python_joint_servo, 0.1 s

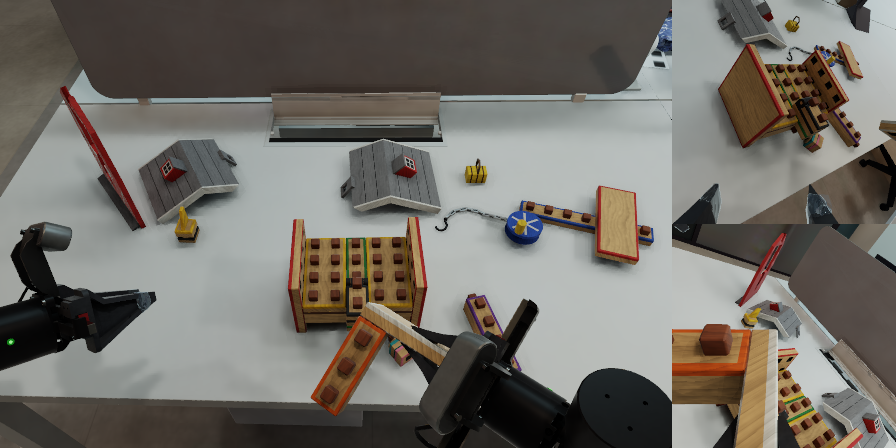R joints 46 46 28 11 -3 -32, 226 -61 248, 65 75 -12, 69 -52 50, 15. L joints 18 60 52 -40 57 5, 279 242 240, 60 -69 -41, -43 -71 56, 42. Camera -1 -1 701, 64 4 -77, 2 -100 -3
right.servo_j([0.796, 0.803, 0.491, 0.195, -0.052, -0.553])
right.gripper.move(0.015)
left.servo_j([0.306, 1.046, 0.903, -0.698, 0.986, 0.092])
left.gripper.move(0.042)

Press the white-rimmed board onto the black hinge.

right.servo_j([0.875, 0.922, 0.299, 0.632, 0.060, -0.649])
right.gripper.move(0.000)
left.servo_j([0.224, 1.139, 0.995, -0.758, 0.966, -0.051])
left.gripper.move(0.041)
